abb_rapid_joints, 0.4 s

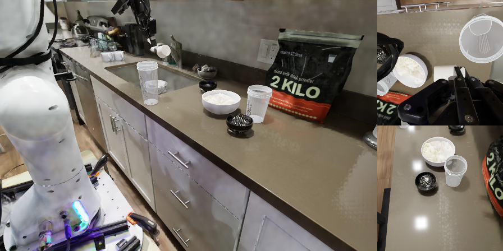R joints -1 3 43 -103 -21 98 53, 468 299 271, 13 -31 -94, 10 95 -30, 3. Camera -2 -502 415, 55 66 -51, 77 -64 0
MoveAbsJ [-1.1,3.3,43.4,-102.9,-21.5,98.4,52.9], vmax, fine, tool0;
g_MoveTo 3.5;

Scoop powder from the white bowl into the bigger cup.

MoveAbsJ [-8.8,-7.6,30.7,-124.1,-10.8,124.2,31.3], vmax, fine, tool0;
g_MoveTo 0.2;
